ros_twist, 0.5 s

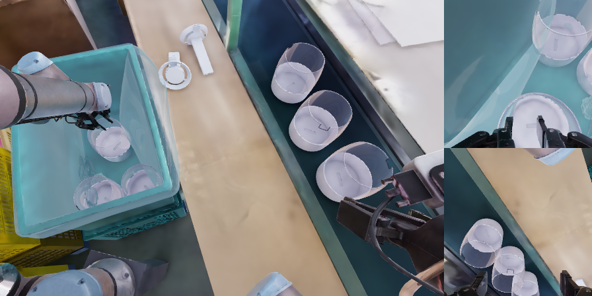R 256 -193 415, 48 -1 -88, -2 100 -2, 88. L 500 521 -71, 1 -28 -96, -93 35 -11, 31. Camera 150 31 740, 41 3 -91, 22 -97 6

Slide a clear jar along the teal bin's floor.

right_twist: {linear: {x: 0.000, y: 0.000, z: 0.000}, angular: {x: 0.00, y: 0.00, z: 0.00}}
right_gripper: {position: 0.088}
left_twist: {linear: {x: 0.028, y: 0.002, z: -0.018}, angular: {x: 0.01, y: -0.01, z: 0.04}}
left_gripper: {position: 0.032}
